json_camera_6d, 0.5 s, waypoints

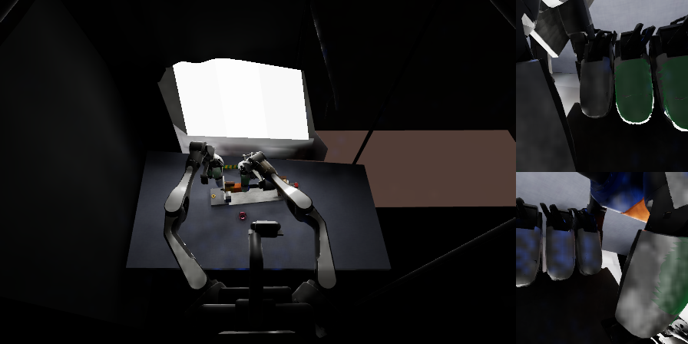R -65 71 1382, -45 83 32, 7 39 -92, 40, tips 29 107 71, 32 41 76, 19 75 5, 35 73 -7, 50 72 -24. L -176 57 1333, 68 71 20, -13 -15 98, 18, tips 39 -99 65, 37 -55 68, 19 -76 8, 34 -74 -5, 46 -74 -24. Camera 1294, 1 -54 -84
{"right": {"position": [-0.065, 0.071, 1.382], "rotation": [0.889, 0.391, 0.237, 0.074, 0.388, -0.919], "gripper": 0.040, "thumb": [0.029, 0.107, 0.071], "index": [0.032, 0.041, 0.076], "middle": [0.019, 0.075, 0.005], "ring": [0.035, 0.073, -0.007], "little": [0.050, 0.072, -0.024]}, "left": {"position": [-0.176, 0.057, 1.333], "rotation": [-0.722, 0.692, 0.016, -0.125, -0.153, 0.980], "gripper": 0.018, "thumb": [0.039, -0.099, 0.065], "index": [0.037, -0.055, 0.068], "middle": [0.019, -0.076, 0.008], "ring": [0.034, -0.074, -0.005], "little": [0.046, -0.074, -0.024]}}

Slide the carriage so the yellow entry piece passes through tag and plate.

{"right": {"position": [-0.073, 0.072, 1.381], "rotation": [0.884, 0.392, 0.255, 0.088, 0.396, -0.914], "gripper": 0.020, "thumb": [0.029, 0.107, 0.071], "index": [0.032, 0.040, 0.076], "middle": [0.019, 0.075, 0.005], "ring": [0.035, 0.073, -0.007], "little": [0.050, 0.072, -0.024]}, "left": {"position": [-0.176, 0.057, 1.334], "rotation": [-0.722, 0.691, 0.016, -0.125, -0.154, 0.980], "gripper": 0.000, "thumb": [0.039, -0.100, 0.065], "index": [0.037, -0.055, 0.068], "middle": [0.019, -0.076, 0.008], "ring": [0.034, -0.074, -0.005], "little": [0.046, -0.074, -0.024]}}
